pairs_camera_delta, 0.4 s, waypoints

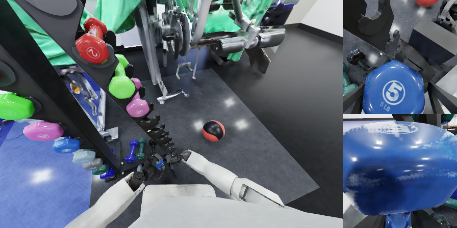R -88 367 781, -95 32 3, -24 -79 56, 31. L -86 328 721, 40 0 91, 79 50 -35, 85. Base. Camera 1168, 0 -57 -82

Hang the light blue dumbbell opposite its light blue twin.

R: position x=-3 y=-2 z=-3 rotation rx=+0.2 ry=-0.5 rz=+0.1 grip=-31 | L: position x=-2 y=+1 z=+0 rotation rx=-0.1 ry=-0.1 rz=+0.1 grip=+1 | base forward=+0 left=+0 turn_left=+0.0
